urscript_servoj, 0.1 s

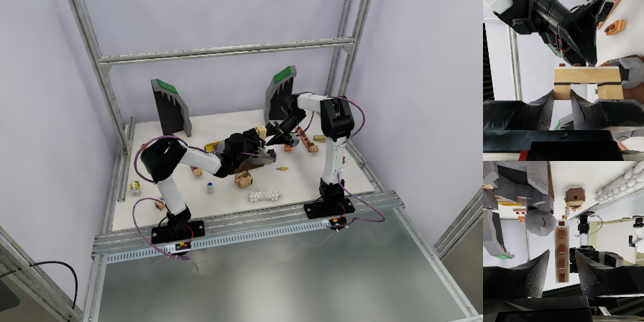R joints 12 103 80 -70 -48 86, 280 -96 174, -19 73 -65, -97 -24 1, 53. L joints -66 82 38 42 -20 90, 261 -42 233, 70 -71 -5, -2 5 -100, 31. Camera -687 178 999, 72 -13 -69, -18 -98 0
servoj([0.2008, 1.7989, 1.3894, -1.2227, -0.8433, 1.5056]) # right
rq_move(96) # right
servoj([-1.1552, 1.4343, 0.6604, 0.7369, -0.3514, 1.5738]) # left
rq_move(161) # left

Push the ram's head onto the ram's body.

servoj([0.2436, 1.7916, 1.3215, -1.1050, -0.8436, 1.5718]) # right
rq_move(93) # right
rq_move(255) # left
